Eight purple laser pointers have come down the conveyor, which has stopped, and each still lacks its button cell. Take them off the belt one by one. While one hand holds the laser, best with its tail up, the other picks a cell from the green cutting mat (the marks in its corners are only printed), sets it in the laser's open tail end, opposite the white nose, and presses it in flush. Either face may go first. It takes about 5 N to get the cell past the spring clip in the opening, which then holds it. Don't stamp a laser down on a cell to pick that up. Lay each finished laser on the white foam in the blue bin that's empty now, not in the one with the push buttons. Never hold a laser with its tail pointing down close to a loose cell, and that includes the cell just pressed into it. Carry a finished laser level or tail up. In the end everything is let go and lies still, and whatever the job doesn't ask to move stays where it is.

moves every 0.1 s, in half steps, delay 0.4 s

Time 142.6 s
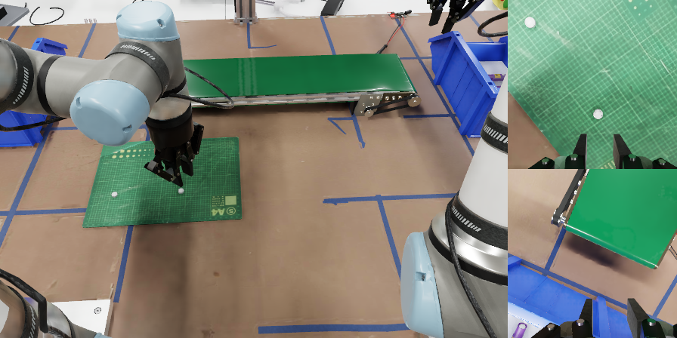C550 R598616447500600500450501587033 L463646365500600500554500584026

R259512494500434500500
R259514494500434500500
R259514494500434500500
R260514492500436500500
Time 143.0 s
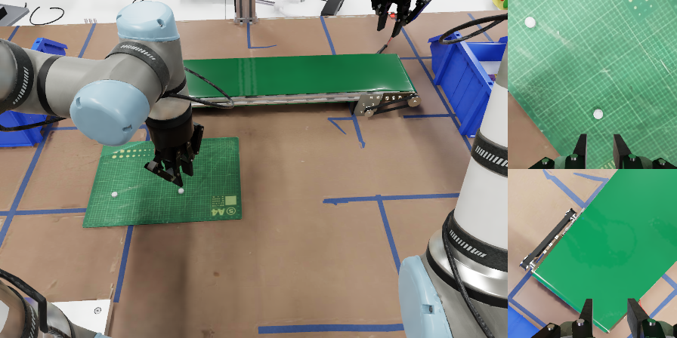C550 R570618446500600500428500570033 L463646365500600500554500584026

R260514492500436500500
R260514492500436500500
R258514491500434500500
R258514491500434500500
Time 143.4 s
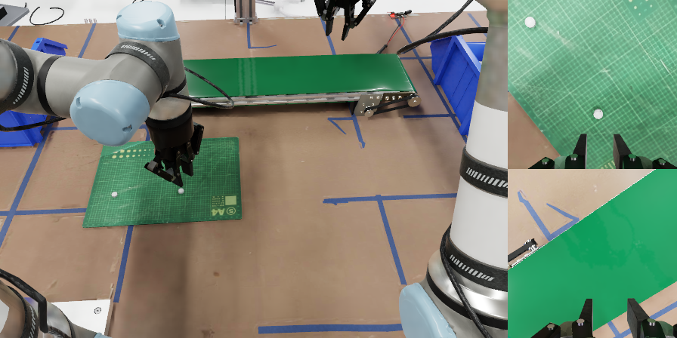C550 R541620446500600500412500547033 L463646364500600500554500584026

R258514491500434500500
R258514491500434500500
R258514491500434500500
R264514493502436501500
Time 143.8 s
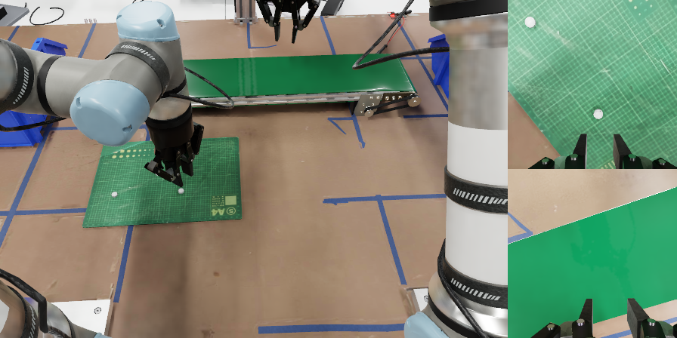C550 R512621445500600500403500522033 L463646364500600500554500584026

R270514492502438501500
R297512491502444501500
R322512491500452500500
R362510492500462500500
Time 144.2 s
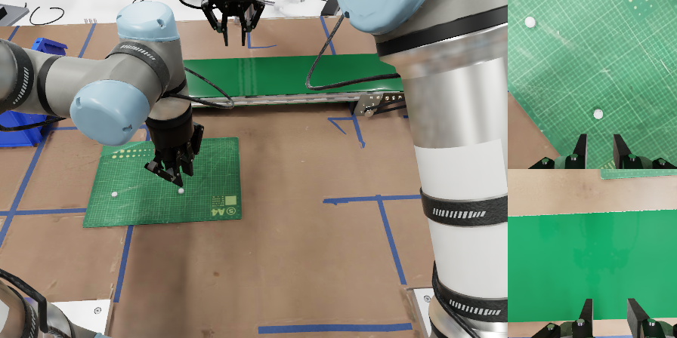C550 R484623445500600499400500495033 L463646364500600500554500584026

R397508494500472500500
R433504495500482500500
R461502497500490500500
R478502497
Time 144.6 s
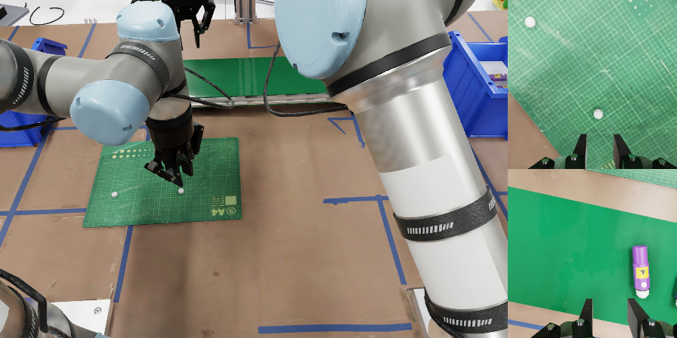C550 R459625444500600500404500471033 L463646364500600500554500584026

R489502498
R494500498
R496500499
hold
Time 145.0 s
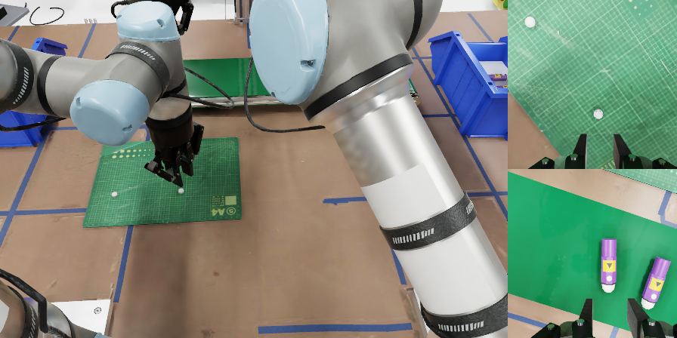C550 R449625444500600500407500463033 L463646364500600500554500584026

hold
hold
hold
hold
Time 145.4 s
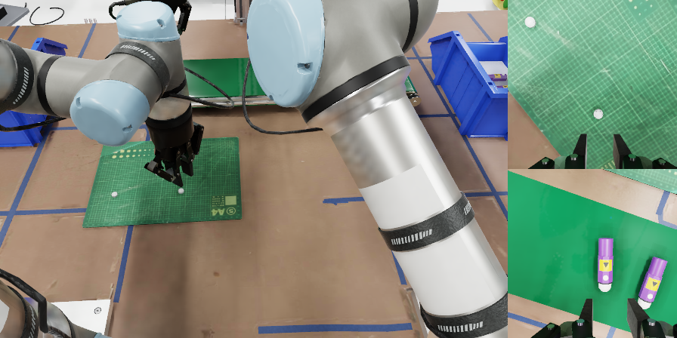C550 R448625443500600500407500462033 L463646364500600500554500584026

hold
R505512493 L497510501
R507522486 L495520504
R512546472500502500500 L488540506
R517560461 L482556509
R517568461500504500500 L482558509
R515570464 L485554507
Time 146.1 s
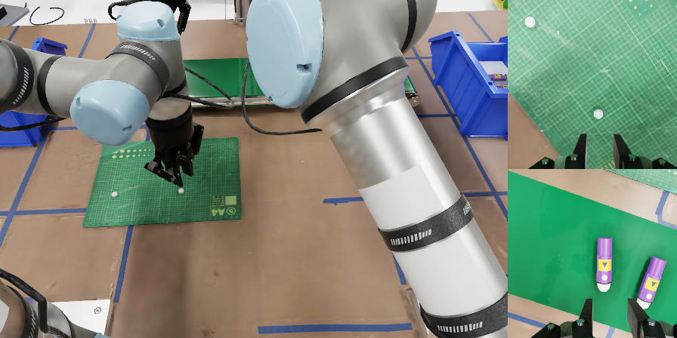C550 R448626443500600500407500462033 L463646365500600500554500584026

R510560475 L489546505
R507552483 L493538503
R504534491 L496526502
R503520495 L497516501
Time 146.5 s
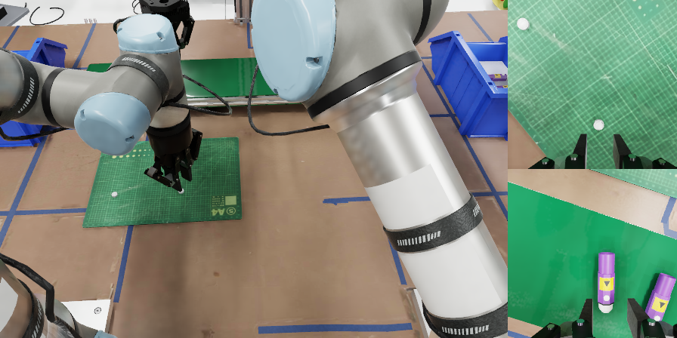C550 R450633439500600499407500463033 L462652365500600500554500584026

R501508498 L497510501
L498504499
L498502499
hold
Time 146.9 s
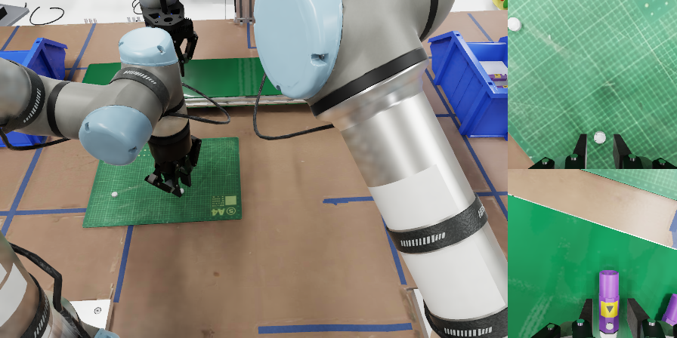C550 R451640437500600499407500464033 L461657366500600500554500584026

hold
hold
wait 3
R500500500500500500468 L502500501500500500474
R500500500500500500468 L502500501500500500474
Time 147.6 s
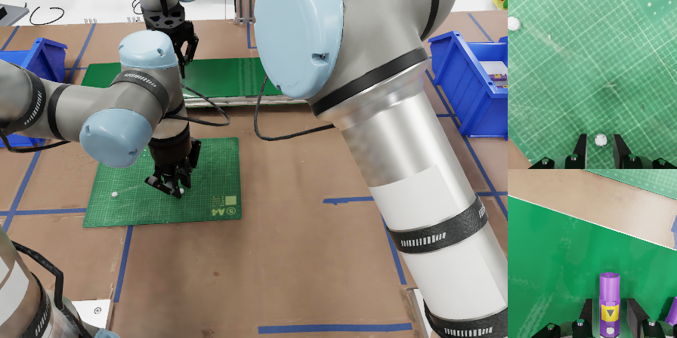C550 R451640437500600499407500464033 L461657366500600500554500584026

R500502500500500500468 L502500501500500500474
hold
R500502500500500500482 L502500501500500500484
R500500500500500500483 L501500503500500500490
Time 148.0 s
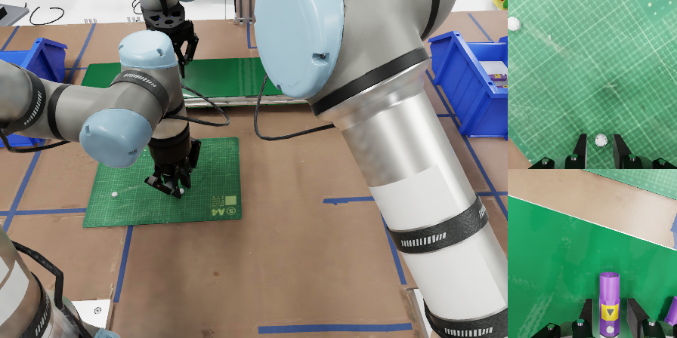C550 R451640437500600500407500464033 L461657366500600500554500584026

R500486500500500500483 L500492500500500500490
R500472500 L500482500500500500490
R503434499500506500490 L500474500
R507398500500512500490 L500464500
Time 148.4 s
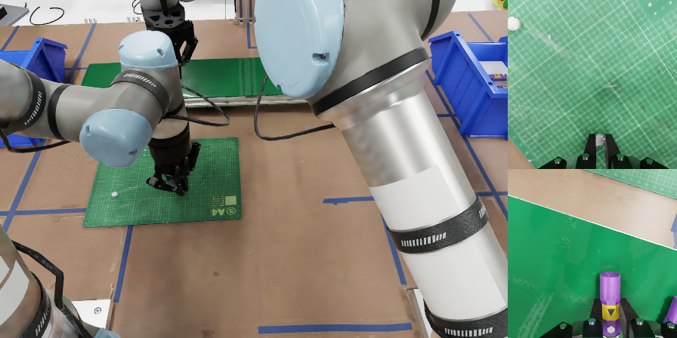C550 R451640437500600500407500464018 L461657366500600500554500584010

R522388500500536500490 L500460500
R538386502500558500490 L500458500
R558408504500592500490 L500456500
R575430503500616500490 L500456500
R585450500501636503490 L500456500
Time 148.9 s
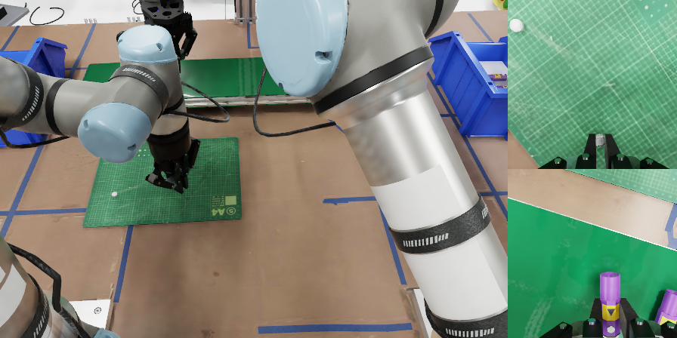C550 R451634437500600499406500466018 L461655366500600499554501584010

R592462498501646506490 L500456500
R590468486503650517490 L500444500
R586472477506652526490 L500430500
R577474459507648543490 L502390511499500497490
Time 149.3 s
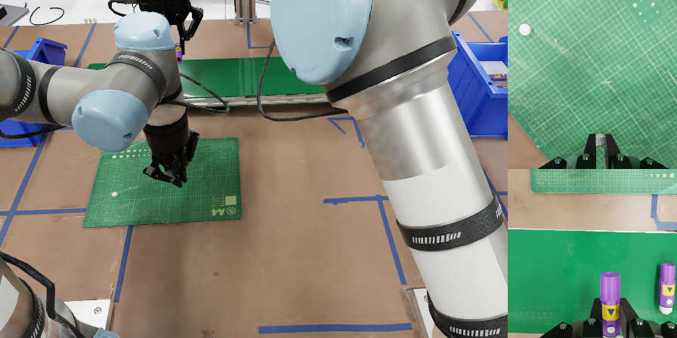C550 R457622437500600500400500499018 L461650366500600499554501584010

R570474444509644555490 L506354523497500493490
R560476427508636573490 L513326558491500484490
R554476415509628586490 L519308589485500475490
R547476404503620597490 L526312625479500466490
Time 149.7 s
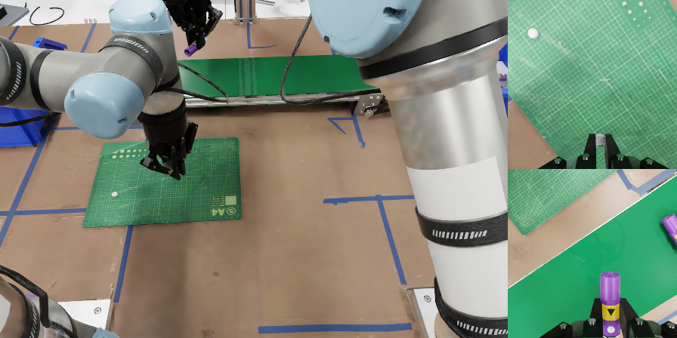C550 R468618436495600503418494557018 L461644366500600499554501584010

R544474397499612607490 L531320653475498459490
R542472393492602614490 L536334670471498453490
R541472392487594617490 L538342681470498452490
R538472400483578610490 L542362672471500453490
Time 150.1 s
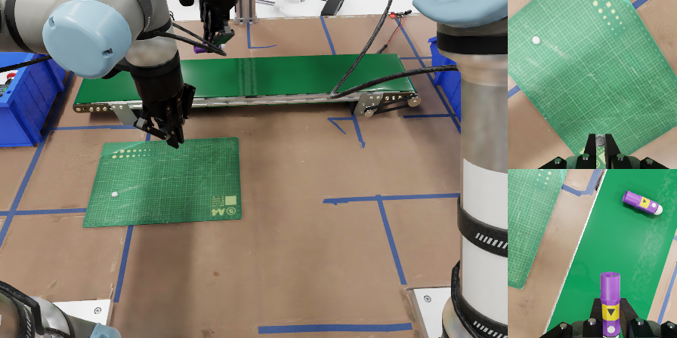C550 R475616429473595516468475591018 L462625372506600496554500584010

R534474409481564601490 L543380659472500456490
R528478427483546581490 L555422618477500462490
R521484444487532561490 L565458582482500470490
R513492463490520539490 L563490543488500479490
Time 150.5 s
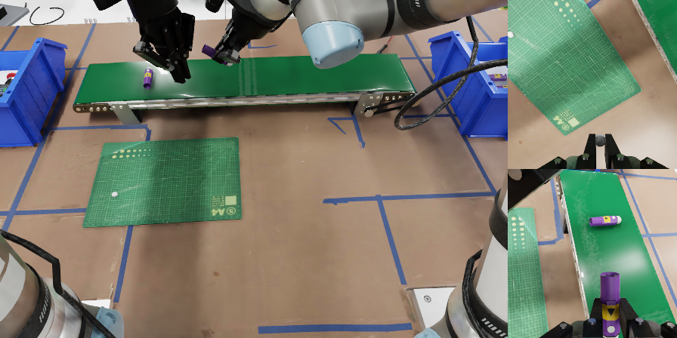C550 R480613417444575535524475594018 L467604392523596485554500584010

R508496478494512523490 L556510517492500487490
R505498489496506512490 L539514503496500492490
R503500495498502506490 L526512498
L513508499
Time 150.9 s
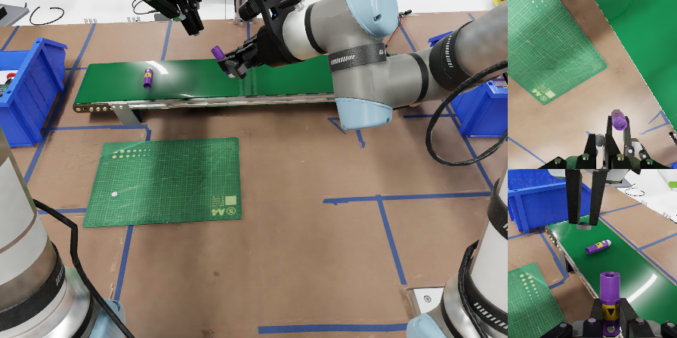C550 R483610408429555545550494586018 L473593407538589475554500584010

L507506497
L502504497
L501504498
hold
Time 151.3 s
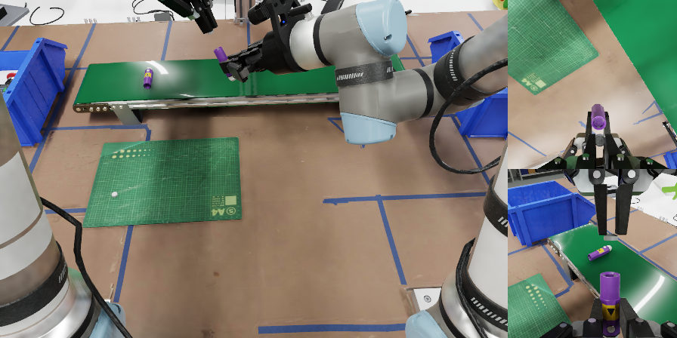C550 R484610406427550546553500585018 L479594409542587473554500584010

hold
hold
hold
hold
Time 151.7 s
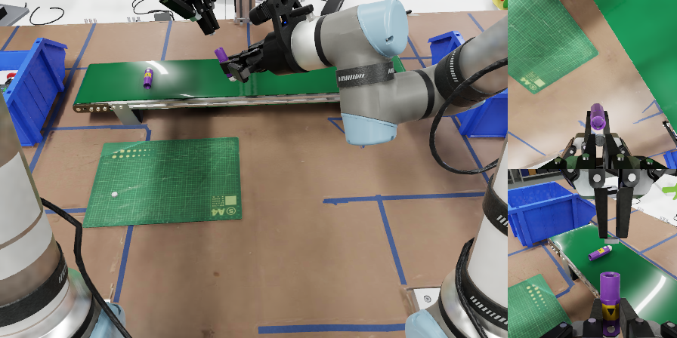C550 R484610406426550546553500585018 L479594409542586473554500584010

L501510498
L505520496
L506530495
L510536492
L510534492
L510530492
L509524494
L509520494
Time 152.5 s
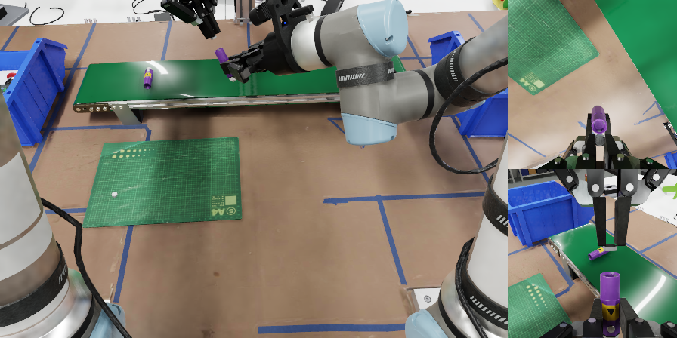C550 R484610406427550546553500585018 L480597408542586473554500584010

L507514497
L504508498
L503504499
hold
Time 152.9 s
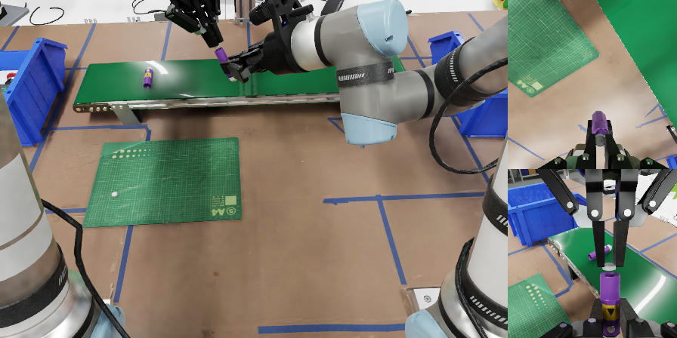C550 R484610406427550546553500585018 L481600407542586473554500584010

hold
hold
hold
hold
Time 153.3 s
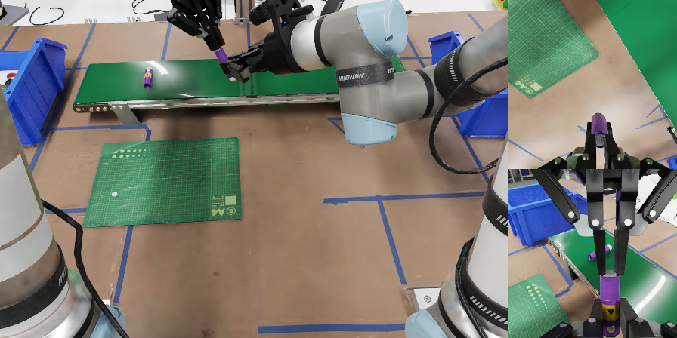C550 R484610406427550546553500585018 L482602407542586473554500584010

L501502498500500500514
L501500498500500500509
L501500498500500500509
L501500498500500500509
L497496501499500502507
L493488503
L489488505
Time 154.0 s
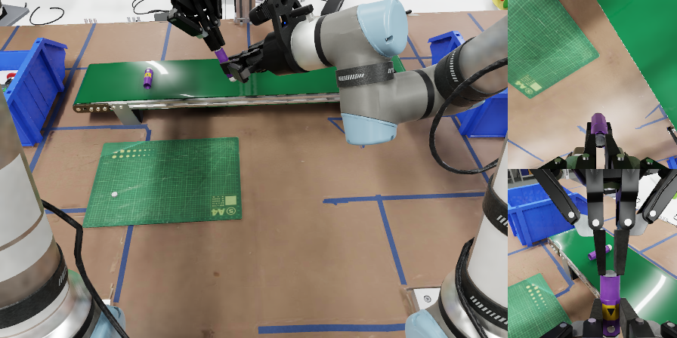C550 R484610406427550546553500585018 L482602407543586473554500584011

L486488510
L489492509500500500481
L490496508500500500481
L494500505501500498481
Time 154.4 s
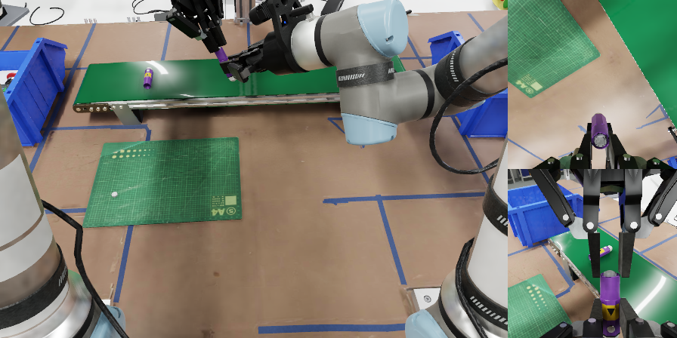C550 R484610406426550546553500585018 L482602407542586473554500584019

L498502503
L502506501502500501490
L503510499
L504510498
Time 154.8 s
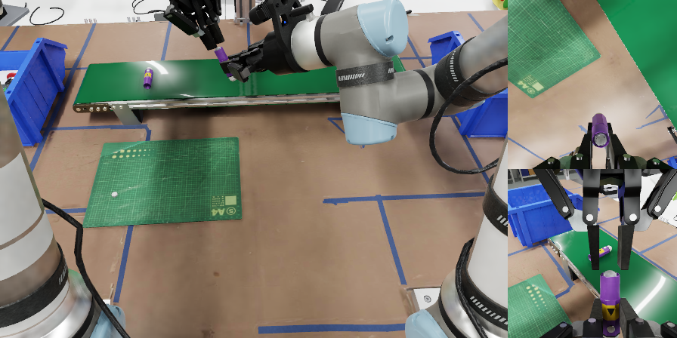C550 R484610406427550546553500585018 L481601407542586473554501584015

L505510496
L504508498
L503506499
hold
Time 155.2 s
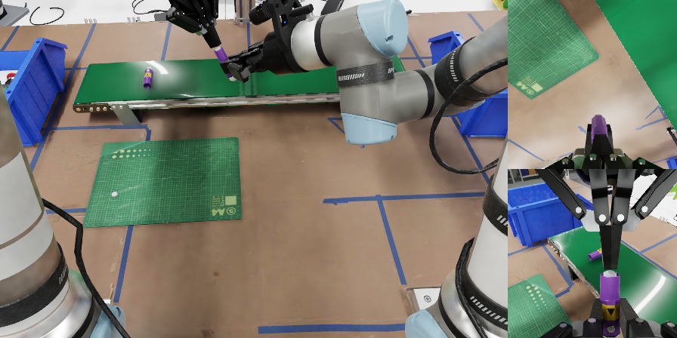C550 R484610406427550546553500585018 L481601408542587473554500584000

hold
hold
hold
hold
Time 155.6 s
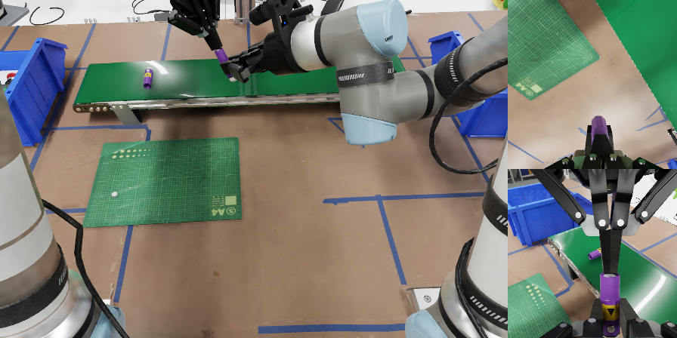C550 R484610406427550546553500585018 L481602408542587473554500584000

hold
L496492502
L491482503
R511498505499500497490 L487478508
R525500510500500493490 L483476510
R565504525499498484490 L473470515
R600506538496496478490 L465466519
R646508552494492467490 L456470511502500501500
R681508565493488461490 L449476504504500505500
